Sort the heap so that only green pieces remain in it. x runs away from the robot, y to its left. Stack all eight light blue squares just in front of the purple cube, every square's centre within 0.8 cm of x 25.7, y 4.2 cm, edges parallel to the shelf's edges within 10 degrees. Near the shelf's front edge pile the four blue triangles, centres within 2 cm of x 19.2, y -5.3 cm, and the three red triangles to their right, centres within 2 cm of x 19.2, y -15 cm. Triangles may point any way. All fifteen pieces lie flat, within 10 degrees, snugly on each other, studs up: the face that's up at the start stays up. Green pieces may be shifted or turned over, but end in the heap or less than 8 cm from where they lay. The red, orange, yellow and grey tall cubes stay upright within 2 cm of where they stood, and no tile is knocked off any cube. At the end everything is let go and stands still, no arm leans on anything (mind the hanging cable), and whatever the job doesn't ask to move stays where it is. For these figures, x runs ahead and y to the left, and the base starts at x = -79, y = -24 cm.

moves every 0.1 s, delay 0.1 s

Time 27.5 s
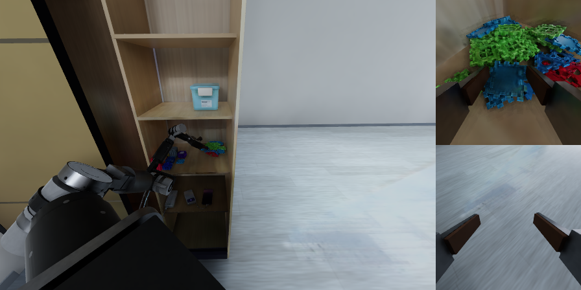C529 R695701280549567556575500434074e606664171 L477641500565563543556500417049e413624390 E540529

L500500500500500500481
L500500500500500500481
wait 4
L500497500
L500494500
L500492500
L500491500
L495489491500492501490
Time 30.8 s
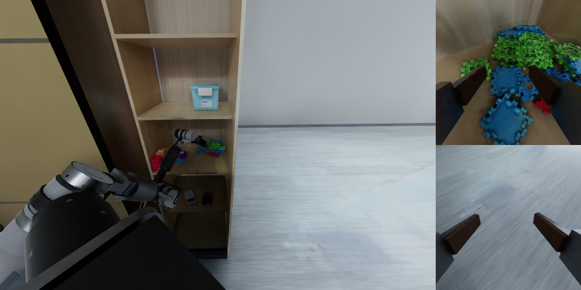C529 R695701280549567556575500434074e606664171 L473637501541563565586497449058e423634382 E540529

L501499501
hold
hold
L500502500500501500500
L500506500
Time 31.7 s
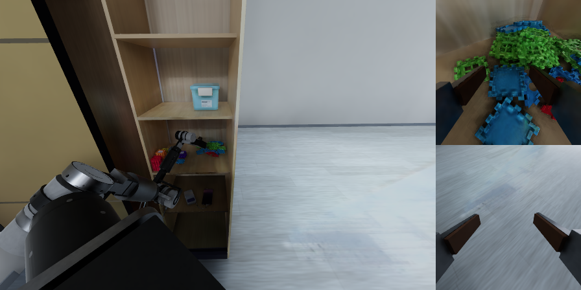C529 R695701280549567556575500434074e606664171 L474641502542563565585497448058e422634382 E540529

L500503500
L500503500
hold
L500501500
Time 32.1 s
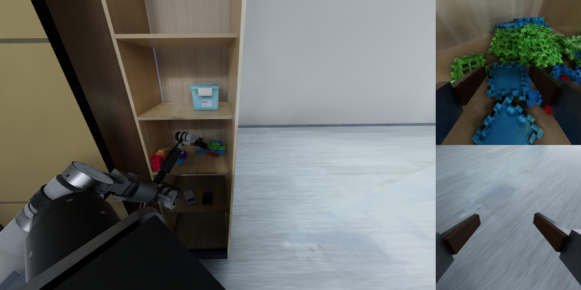C529 R695701280549567556575500434074e606664171 L474642502542563565585497448058e422635381 E540529

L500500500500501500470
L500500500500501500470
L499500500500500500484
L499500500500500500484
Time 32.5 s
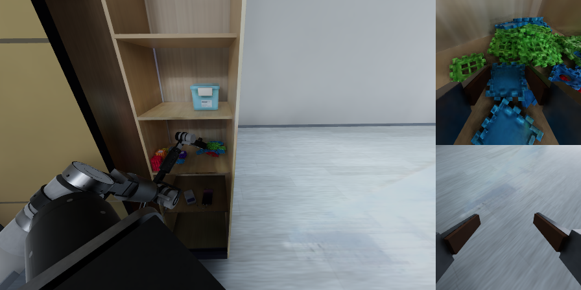C529 R695701280549567556575500434074e606664171 L474642502543563565585497447046e422635381 E540529

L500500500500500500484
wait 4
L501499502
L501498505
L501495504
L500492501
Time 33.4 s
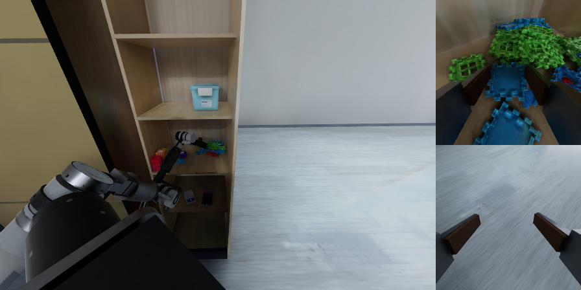C529 R695701280549567556575500434074e606664171 L474642503543563565585496447046e422634382 E540529

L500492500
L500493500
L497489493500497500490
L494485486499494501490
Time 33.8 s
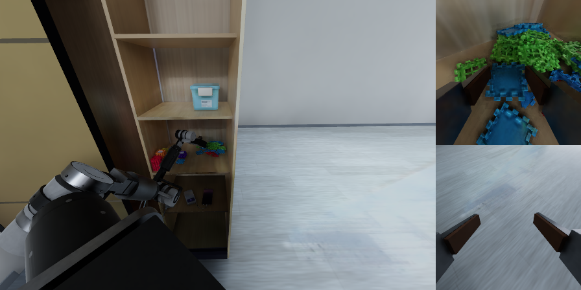C529 R695701280549567556575500434074e606664171 L473639502542563565585497448046e422634382 E540529

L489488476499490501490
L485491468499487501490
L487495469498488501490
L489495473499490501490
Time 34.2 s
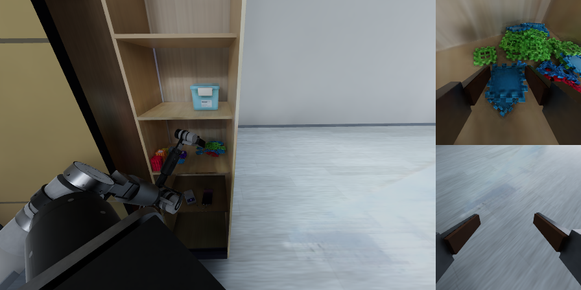C529 R695701280549567556575500434074e606664171 L468634491530566569593497463046e426638377 E540529

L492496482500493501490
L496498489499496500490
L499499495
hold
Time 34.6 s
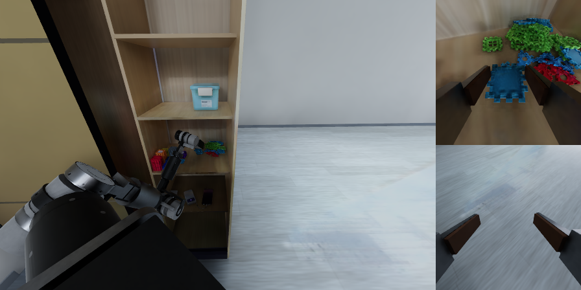C529 R695701280549567556575500434074e606664171 L465633484523567571596498471046e428642373 E540529

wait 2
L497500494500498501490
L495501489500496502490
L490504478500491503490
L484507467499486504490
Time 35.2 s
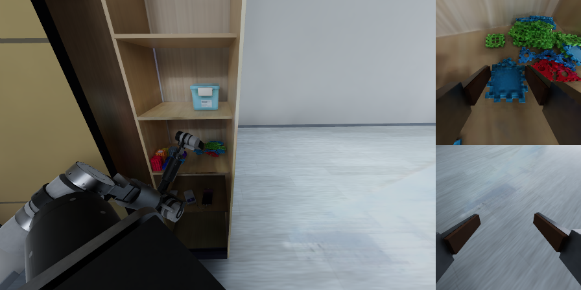C529 R695701280549567556575500434074e606664171 L463634480517567572597500477046e430644370 E540529

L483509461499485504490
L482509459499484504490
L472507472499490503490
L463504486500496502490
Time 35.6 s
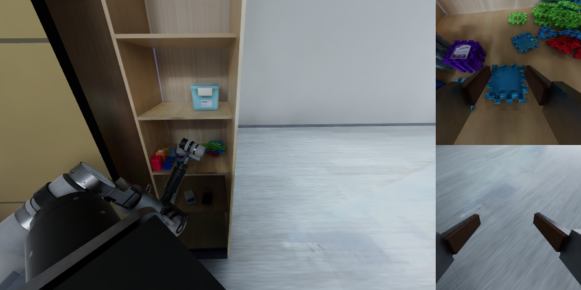C529 R695701279550567556575500434074e606664171 L452637463496569572600506500046e433650360 E540529

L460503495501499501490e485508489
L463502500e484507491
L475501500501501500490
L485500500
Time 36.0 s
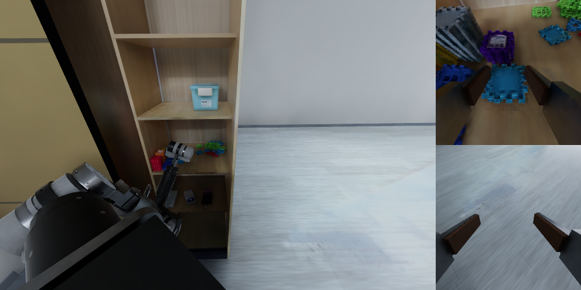C529 R695701280549567556575500434074e606664171 L438638462495568573600507501046e427653357 E540529

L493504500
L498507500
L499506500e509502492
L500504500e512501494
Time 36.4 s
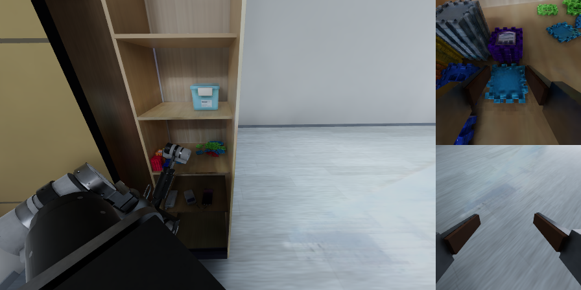C529 R695701280549567556575500434074e606664171 L435640462495567574600507501046e425654355 E540529

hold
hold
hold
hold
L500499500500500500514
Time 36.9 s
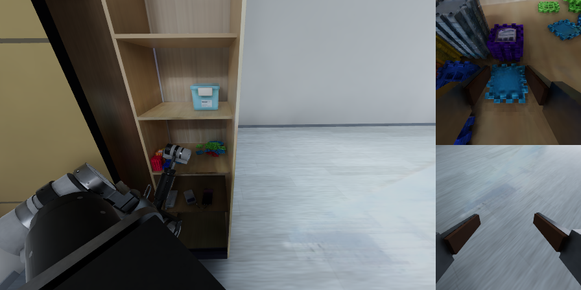C529 R695701279549567556575500434074e606664171 L435641462495568574600507501046e427655354 E540529

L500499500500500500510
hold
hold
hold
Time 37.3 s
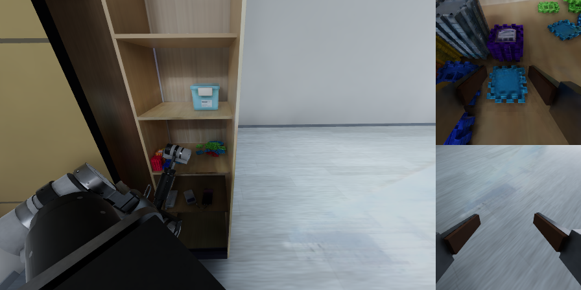C529 R695701279549567556575500434074e606664171 L435641462495568574600507501056e427655354 E540529

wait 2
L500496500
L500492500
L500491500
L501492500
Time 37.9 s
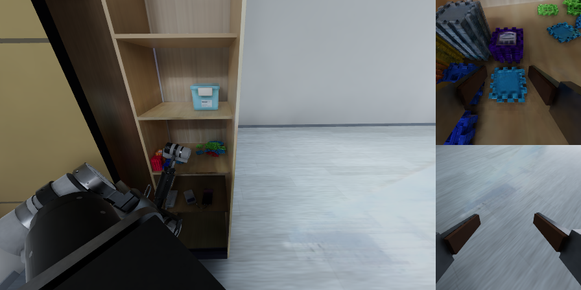C529 R695701279549567556575500434074e606664171 L435639462495568573600507501056e428654355 E540529

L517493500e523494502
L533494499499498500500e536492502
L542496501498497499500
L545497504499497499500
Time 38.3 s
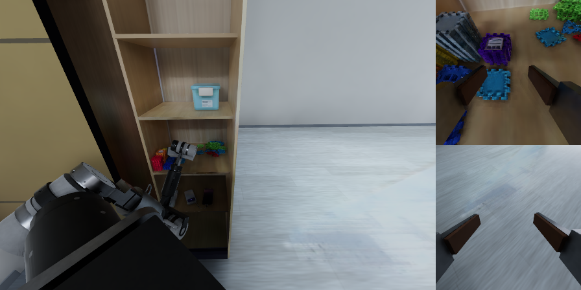C529 R695701279549567556575500434074e606664171 L444637462493568573600507503056e437651357 E540529

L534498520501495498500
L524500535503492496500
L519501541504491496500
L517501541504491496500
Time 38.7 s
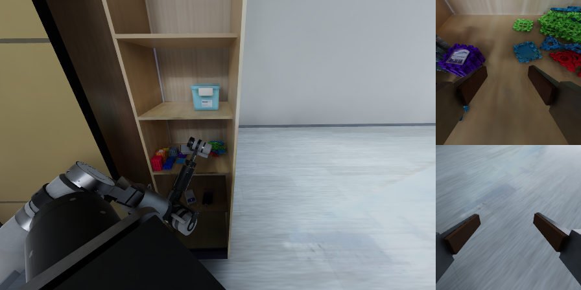C529 R695701279549567556575500434074e606664171 L458637473489567574599503513055e447646361 E540529

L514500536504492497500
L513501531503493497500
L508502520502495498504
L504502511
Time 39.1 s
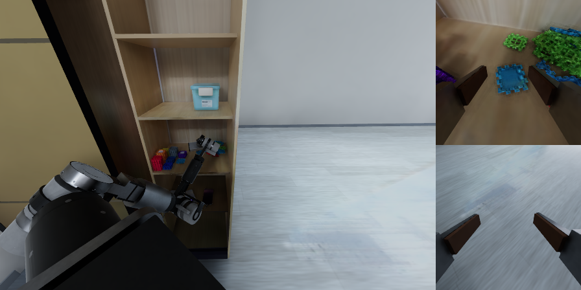C529 R695701279549567556575500434074e606664171 L464638487483564575597497524057e452639367 E540529

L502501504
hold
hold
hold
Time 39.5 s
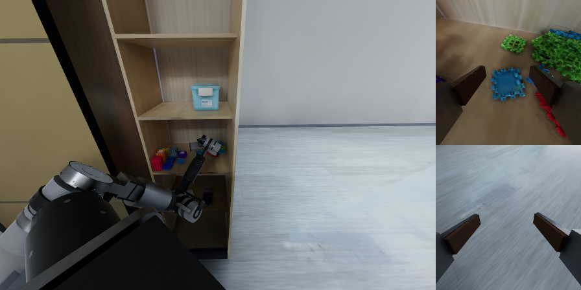C529 R695701280549567556575500434074e606664171 L465638489483563575597497525059e452638368 E540529

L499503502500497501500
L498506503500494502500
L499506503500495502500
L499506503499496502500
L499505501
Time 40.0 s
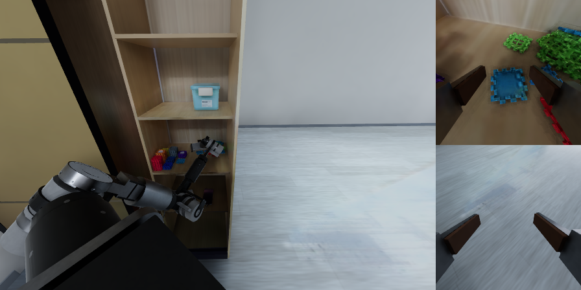C529 R695701280549567556575500434074e606664171 L464641491476563574595500532059e453637369 E540529

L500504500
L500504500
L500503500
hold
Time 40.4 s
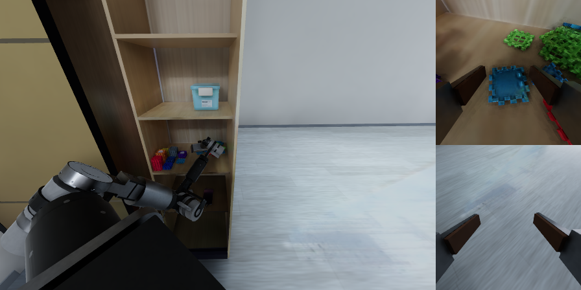C529 R695701279549567556575500434074e606664171 L464642491474563573594500533059e454637369 E540529

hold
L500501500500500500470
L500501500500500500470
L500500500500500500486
